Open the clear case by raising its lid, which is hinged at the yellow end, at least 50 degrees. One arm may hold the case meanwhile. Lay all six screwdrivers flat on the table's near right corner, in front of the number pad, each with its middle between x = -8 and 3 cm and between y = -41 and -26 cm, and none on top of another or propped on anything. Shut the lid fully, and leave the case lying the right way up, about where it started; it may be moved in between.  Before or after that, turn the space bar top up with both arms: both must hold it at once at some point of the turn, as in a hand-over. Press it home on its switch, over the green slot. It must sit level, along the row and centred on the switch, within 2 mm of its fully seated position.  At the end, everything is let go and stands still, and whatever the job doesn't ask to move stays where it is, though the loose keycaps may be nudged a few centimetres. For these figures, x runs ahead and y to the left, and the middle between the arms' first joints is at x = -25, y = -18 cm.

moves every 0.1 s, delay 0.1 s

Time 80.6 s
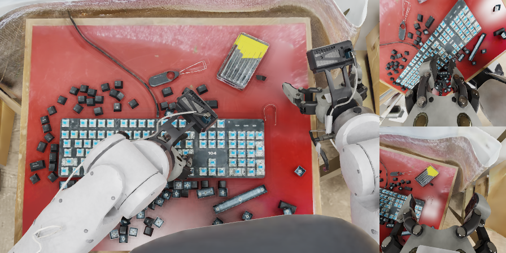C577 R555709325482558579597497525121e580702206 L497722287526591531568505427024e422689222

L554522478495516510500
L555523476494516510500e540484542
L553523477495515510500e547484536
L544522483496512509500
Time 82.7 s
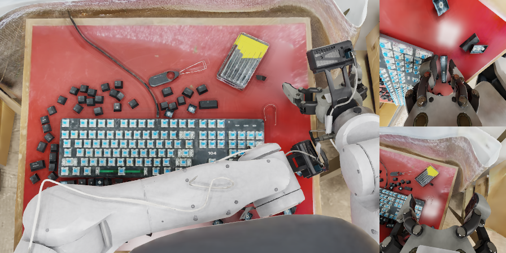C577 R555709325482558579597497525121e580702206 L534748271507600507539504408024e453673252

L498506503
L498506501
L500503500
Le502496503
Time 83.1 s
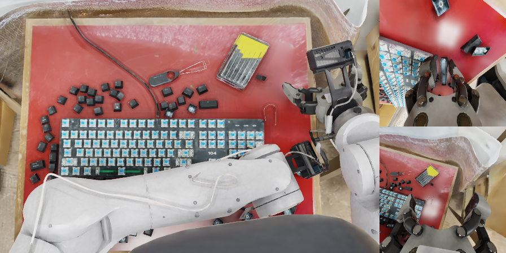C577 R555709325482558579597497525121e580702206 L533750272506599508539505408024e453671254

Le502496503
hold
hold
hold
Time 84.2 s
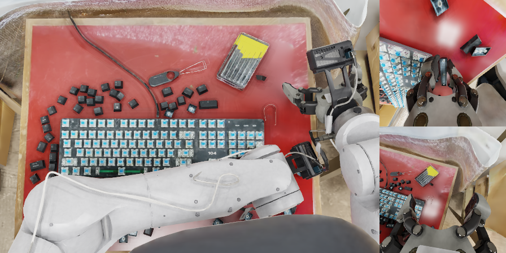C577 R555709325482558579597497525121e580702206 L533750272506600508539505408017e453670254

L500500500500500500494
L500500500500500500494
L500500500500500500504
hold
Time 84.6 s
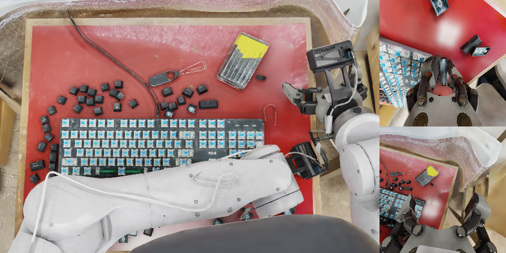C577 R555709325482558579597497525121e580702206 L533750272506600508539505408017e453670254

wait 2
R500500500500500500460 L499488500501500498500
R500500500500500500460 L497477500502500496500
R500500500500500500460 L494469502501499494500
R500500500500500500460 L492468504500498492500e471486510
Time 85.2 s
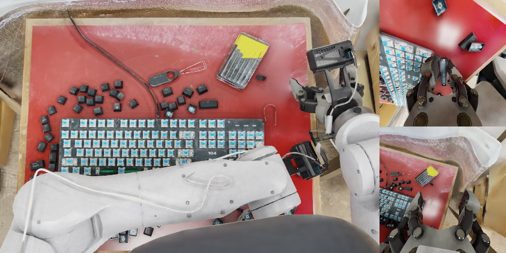C577 R555709325482558579597497525083e580702206 L532745272510599509539505408017e448669255

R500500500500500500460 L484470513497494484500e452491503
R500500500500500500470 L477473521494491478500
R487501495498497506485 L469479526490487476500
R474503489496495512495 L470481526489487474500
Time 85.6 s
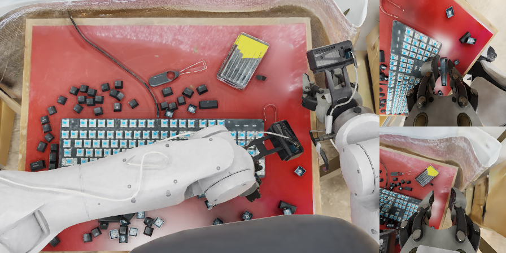C577 R554709324480558579597499526035e580702206 L526733277534594505546488412017e430667254

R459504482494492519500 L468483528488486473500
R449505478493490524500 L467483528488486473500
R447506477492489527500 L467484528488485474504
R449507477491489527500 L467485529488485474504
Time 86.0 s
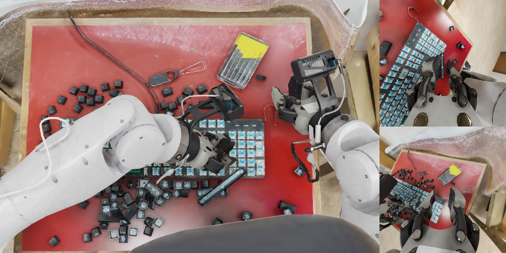C577 R537711317453555569588528537033e575702203 L515725287568574500549455425010e411670242

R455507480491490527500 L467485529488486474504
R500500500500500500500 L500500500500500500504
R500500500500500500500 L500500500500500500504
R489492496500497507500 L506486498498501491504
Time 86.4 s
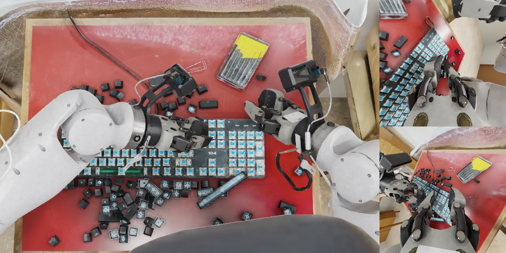C577 R526712312437548561577548541033e571702201 L508721293581559502545439435003e406671236

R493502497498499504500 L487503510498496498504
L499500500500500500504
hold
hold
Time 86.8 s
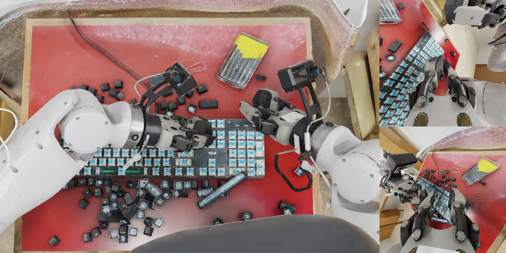C577 R524711311434546559574552542033e571702201 L508720294584555502543436437000e406671236

R511500505501502494500 L503504495503502508522
R521499511503505489500 L506510490505504516522
R532493517506507484500 L511511484507506522516
R538492520506508481500 L512513481508507526500
R537491520506507481500 L514512479508509527500
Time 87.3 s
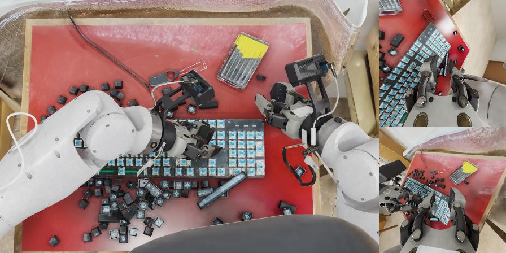C577 R536711317451555568587533536033e574702204 L510726289563578503557457430021e410669241

R534491518506507482500 L514513481509509527500
R525493513505505487500 L515513481509508527500e537495526
R516495509503503492500 L514514480508508527500e544493527
R508497505502502496500 L515516481507508524500
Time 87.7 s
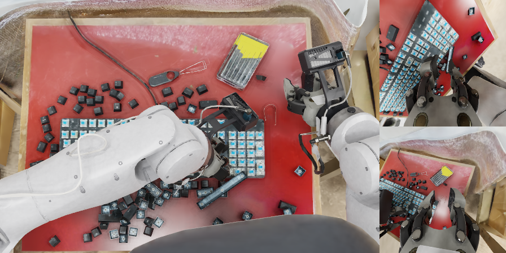C577 R546709322467558574594514531033e577702207 L514731283532595508561486422021e420667250

R502497502 L512520484507507522500
Re507499501 L508520488504504512500
Re507499501 L505518492501502504500
L500512497e503496503
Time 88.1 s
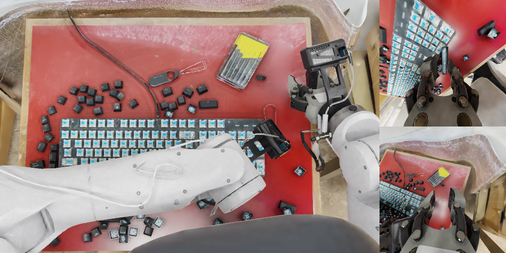C577 R547709323469558575595512530033e579702208 L519738277510599513556505417021e434665257

L500505498e501494504
L499500502
hold
hold
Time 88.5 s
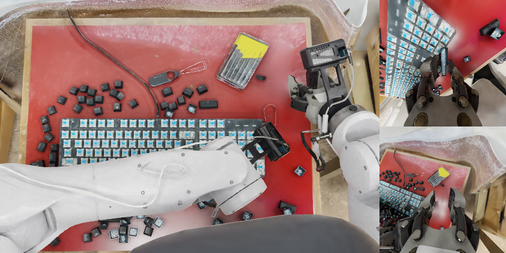C577 R547708323469558575595512530033e579702208 L519740276509599512556505417021e436664257

hold
L499503500500500501500
L499506499499499502500
L500507499498499502500
L500505498e505493505
L499506497e503492505
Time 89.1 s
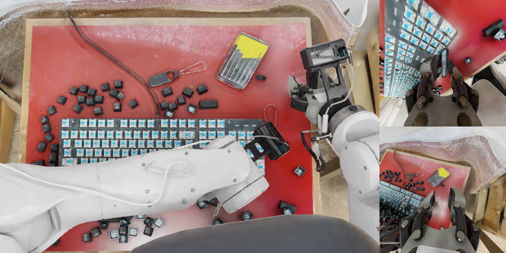C577 R547708323469558575595511530033e579702208 L519743276507599510557504418021e437664258

L498506500
L499506499
L500505499
L500506499
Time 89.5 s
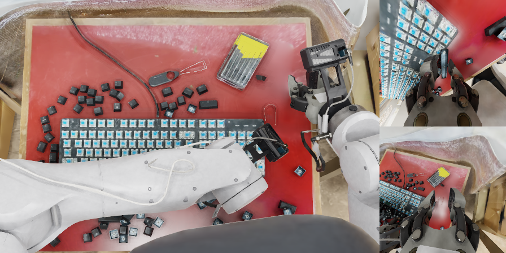C577 R547708323469558575595512530033e579702208 L519745276507599511557505418021e437662259

L500506499e503497502
L500505499e503496503
L500503501
L500503500
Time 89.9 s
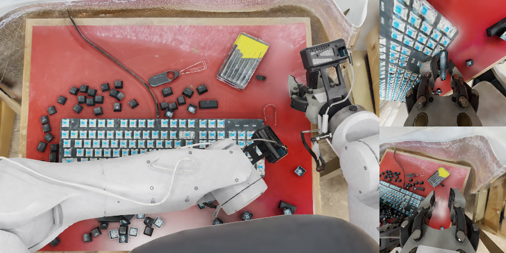C577 R547708323469558575595512530033e579702208 L519746276507599511557505418021e438662259

L500503499
L500503499
L500502499
hold
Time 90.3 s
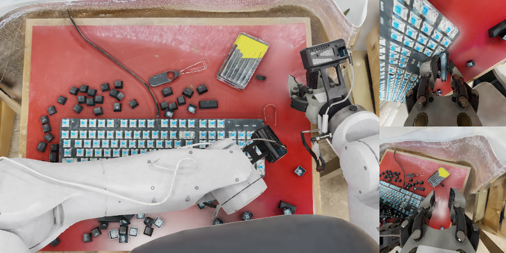C577 R547708323469558575595512530033e579702208 L519747276507599511557505418021e438662259

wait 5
L500500500500501501492
L500500500500501501492
L500500500500500500487
L499500501500500500488
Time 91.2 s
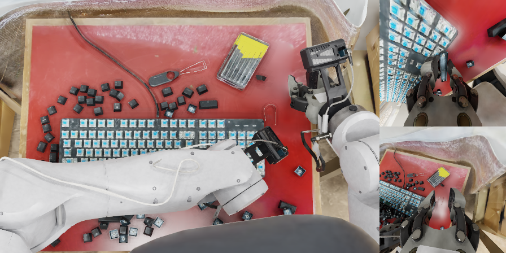C577 R547708323469558575595512530033e579702208 L519748276506599511556505417017e439662259

L499500501500500500489
L500500500500500500493
L500500500500500500493
L500500500500500500493
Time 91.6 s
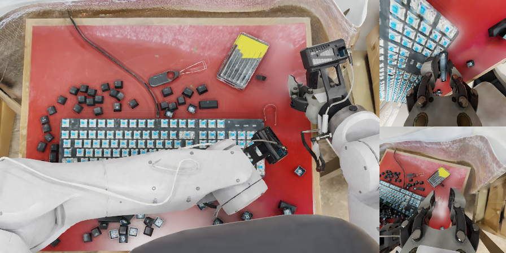C577 R547708323469558575595512530033e579702208 L519748276506599511556505417017e438662259

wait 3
L499490500
L499479499
L498473502500499497490
L496473503498499494490
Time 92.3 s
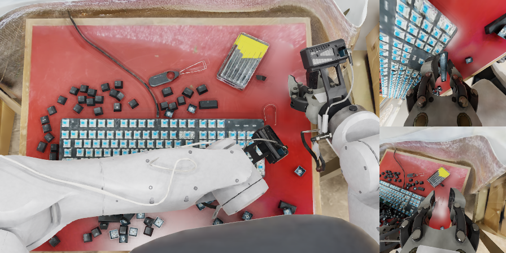C577 R547708323469558575595512530033e579702208 L518741275508599510556504418017e434660259

L489476511495496484490
L486478517492494475490
R488502495498498504500 L479482521490492472490
R476504489497496509500 L480483520489492471490
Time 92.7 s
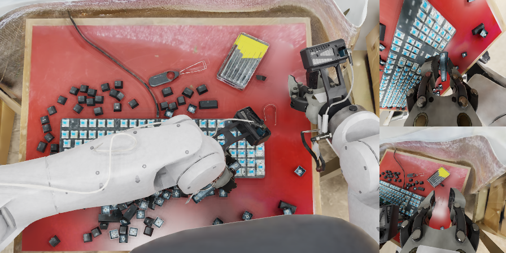C577 R546708323467558575594513531033e578702207 L514732281538593502558478421017e418661253

R461506481496494514500 L478484522489491471490
R452508477495492517500 L477485523489491471490
R448508475493491521500 L477485523489491471490
R451509476492490524500 L478486524489491471490
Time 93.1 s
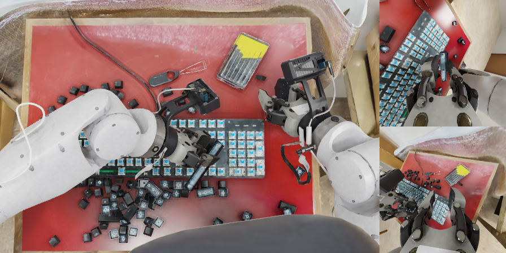C577 R531710315449554567586534538033e574702203 L507725287570571495549447431017e406664243

R458509480491489526500 L478486524488491471490e501518484
R466509483490490526500 L478487524488492471490e509521489
R472508487491490526500 L479487523489492471490
R474506488491489526500 L479487523489492471490
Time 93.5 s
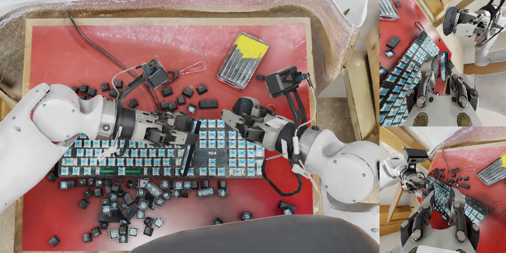C577 R514712307422536551560567544033e569702201 L498717296594533495525420445017e407670238

R478506490491490525500 L480487522489492472490
R479505491491490525500 L481488522489492473490
R479505492491490525500 L486492517492494480490e538515508
R480505493492490524500e503501521 L492496513494496487490e522506507
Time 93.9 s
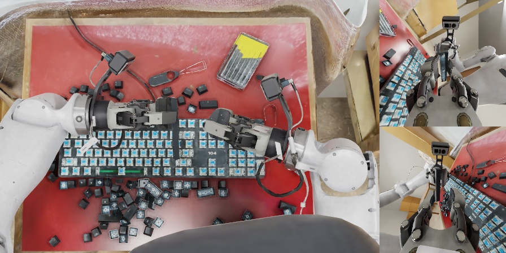C577 R504714302406508534523588541033e567703205 L490711304600494502495409458017e417676240

R484504495494492517500e508501518 L497496507497498493490
R490507496496494509500 L499502500
R495503498498497505500
R498502500
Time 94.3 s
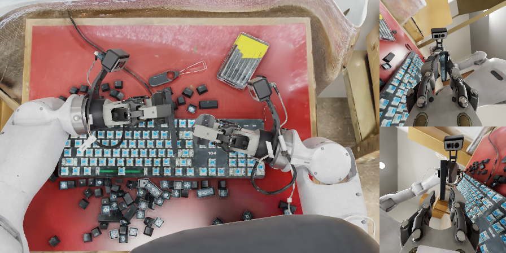C577 R499715300404489525499594535033e568703211 L488710306599486506489408462017e422677242

hold
hold
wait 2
R497499500501500500500 L500500500500500500490
R494499500502500501500
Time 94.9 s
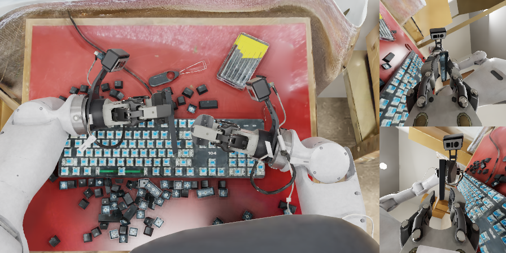C577 R498715300404489524498594535033e568703212 L488710306599486505489408462017e422677242

R493499500502499501500
R493500501e508500504
R493499501e509500503
R494501499
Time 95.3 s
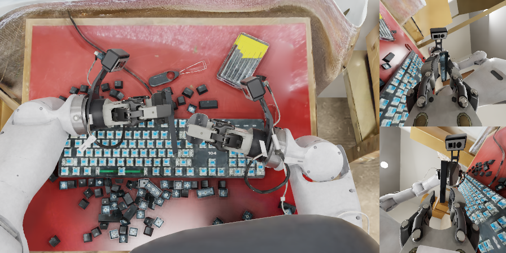C577 R495714300404487523496593536033e568703213 L488710306599486505489408462017e422677242

R494500500
R494499502
R494499502
R493499501
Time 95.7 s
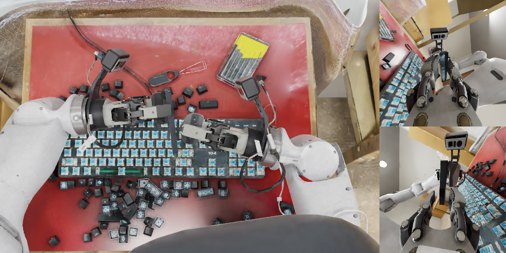C577 R493714300404487523497593537033e568703213 L488710306599486505489408462017e422677242

R493499501
R495499501
R495500502
R495500502
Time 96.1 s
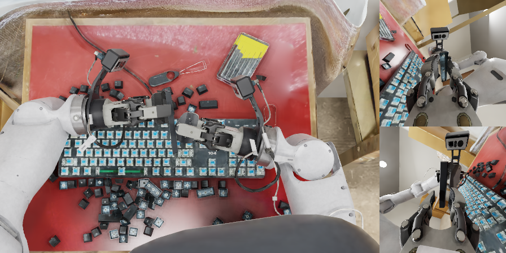C577 R491714300404487523497593537032e567703214 L488710306599486505489408462017e422677242

R495499501e502500502
R496499501
hold
hold
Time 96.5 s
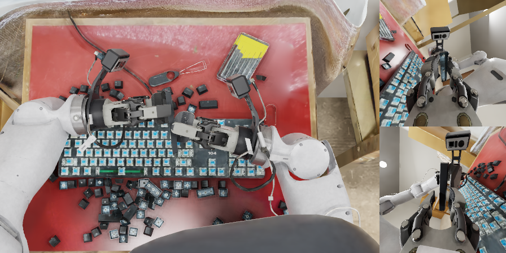C577 R489713301404487523496593537032e567703215 L488710306599486505489408462017e422677242

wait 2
R500501500500500500492
R500501500500500500492
R500500500500500500484
R500500500500500500484
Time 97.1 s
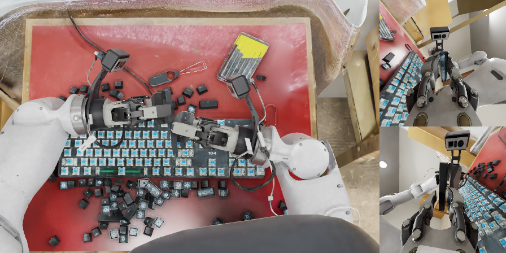C577 R489714301404487523496593536023e567703215 L488710306599486505489408462017e422677242

R500500500500500500487
R500500500500500500489
R500500500500500500494
R500500500500500500494
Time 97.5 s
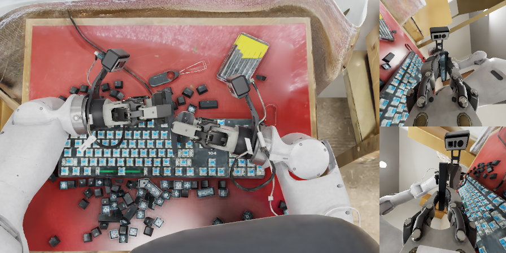C577 R489714301404487523497593536015e567703215 L488710306599486505489408462017e422677242

R500500500500500500494
hold
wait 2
L500500500500500500520
L500500500500500500520
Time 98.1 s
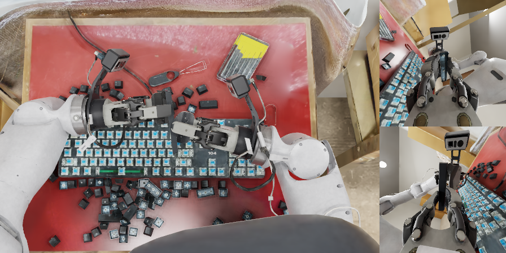C577 R489714301404487523497593536015e567703215 L488710306599486505489408462018e421677241

L488502500500497501515
L476505500499495503500
R502502498503499498490 L465506502498491504500
R504504496505497495490 L463504504498489505500
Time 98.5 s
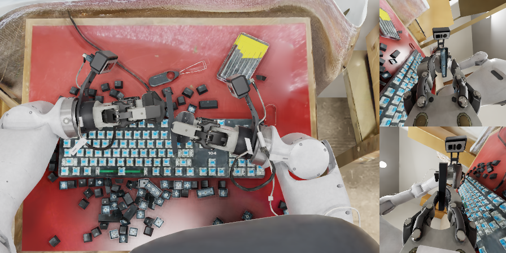C577 R489714301403488523497593537015e567703215 L482711307599489511494408462035e415676238

R497508493511492486490 L459501511496483509500
R488510492516488479490 L457496518495477512500e452488456
R484508492519485477490 L455492519495475513500e456486452
R484508491520485476490 L455488522496474512500
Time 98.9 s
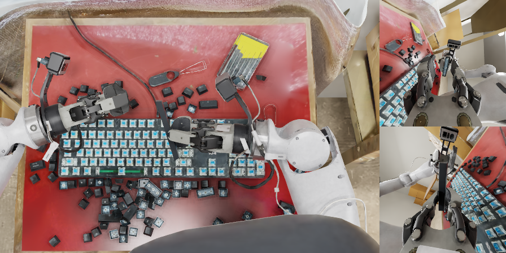C577 R486719297401511507513582556015e570702221 L463711315590507543521406472035e397670223

R484508491520485476490 L458489521497476512500
R483508491519485477490e509494527 L462490519497477512500
R483508492519485477490e508492529 L473493513497484508500
R484510492520485476490 L483493507499490505500
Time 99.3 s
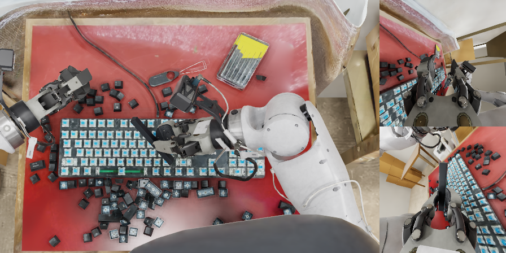C577 R480723294408540495522560577015e572701229 L448708323571522567541410486035e387664213

R483509491520485476490 L492498503499495502500
R482508490520485476490 L498498500
R480506490519484477490e492486534
R480506490519484477490e490482537
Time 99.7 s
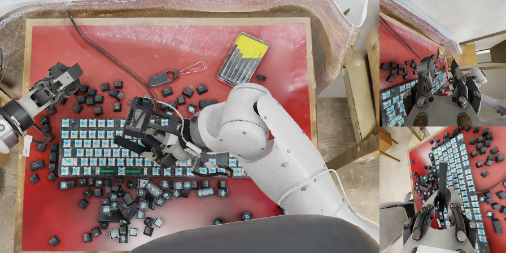C577 R474728290430571494520528594015e569697239 L445707324566525571545411490035e385661211

R484510493520485476490
R483510492519485477490
R480512490514488483490e477483523
R480515490509492489490e482485519
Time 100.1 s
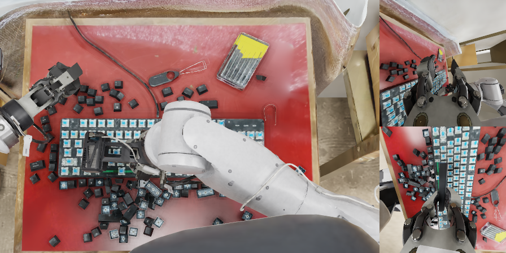C577 R468732287456590504504498600015e562691250 L445707324566525571545411490035e385661211

R487517494505496494490
R487515493
R493509495
R497504496e500497503
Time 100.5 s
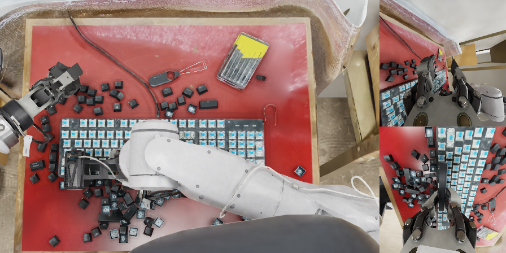C577 R462738284462592508499491600015e557688254 L445707324566525571545411490035e385661211

Re501497504
hold
R501501501
hold
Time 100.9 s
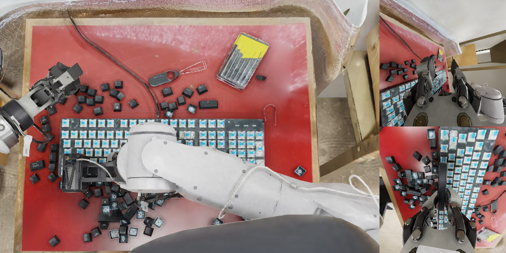C577 R462738284462592507498491600015e557688255 L445707324566525571545411490035e385661211

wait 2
R502503500
R504505499
R505506498
R503503497e508495507
R500503498e507493510
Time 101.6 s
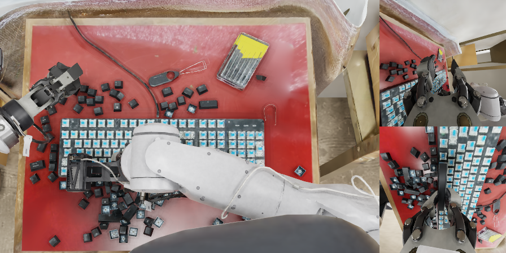C577 R463740283463592507499492600015e558688255 L445707324566525571545411490035e385661211

R501503502
R501504501
R500505501
R500505501
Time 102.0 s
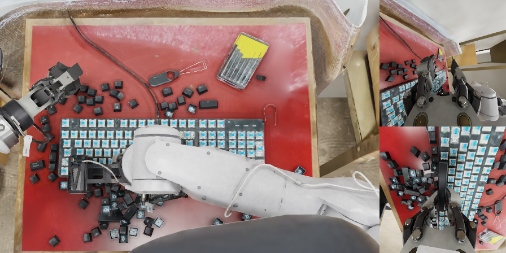C577 R463741283462592508499491600015e559686257 L445707324566525571545411490035e385661211

R500505500e503495507
R500504499e503494508
R502504500
R500503500
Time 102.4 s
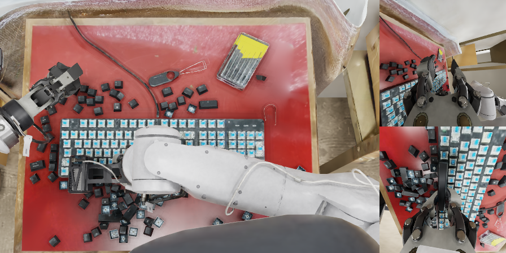C577 R463743283462592508499491600015e560685259 L445707324566525571545411490035e385661211

R501503500
R501504500
R501505500e502495505
R501505500e502495506
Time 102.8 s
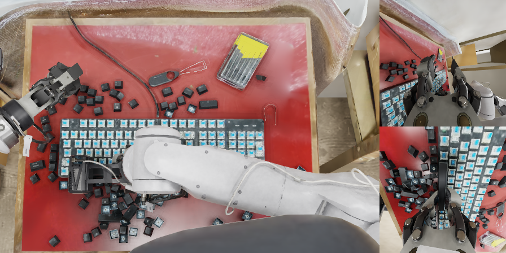C577 R463744284462592508499491600015e560685259 L445707324566525571545411490035e385661211

R501503500
R501503500
R501504500
R501505500
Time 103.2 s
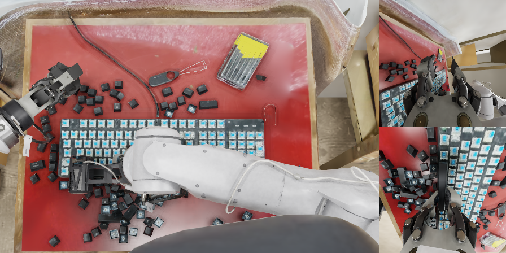C577 R463744284462592508498491600015e560684260 L445707324566525571545411490035e385661211

R500500500
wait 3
R500501500500500500514
R500501500500500500510
R500500500500500500507
hold
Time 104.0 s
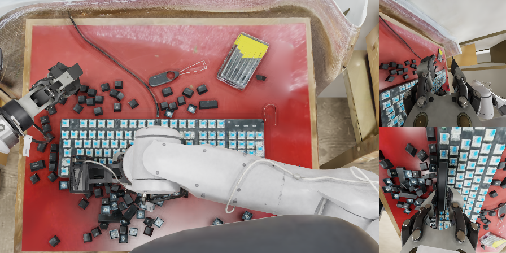C577 R463745284462592508499491600024e560683260 L445707324566525571545411490035e385661211

R500495499
R500491499e503493507
R499484499e503491510
R500481501
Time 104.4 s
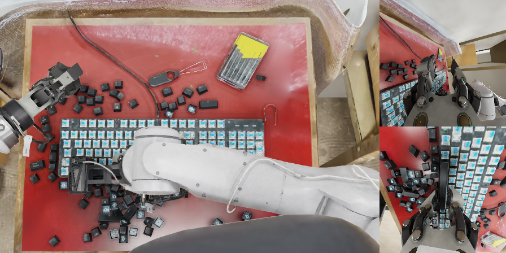C577 R463743283463592507499492600024e560683261 L445707324566525571545411490035e385661211

R499487500
R499495501
hold
hold
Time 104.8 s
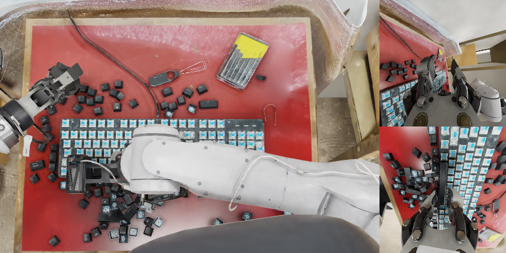C577 R463739283462592508499491600024e561681263 L445707324566525571545411490035e385661211

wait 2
R506488503499502498540
R513477505498503497540
R521477508495510489540
R529485508491518481532e486473520
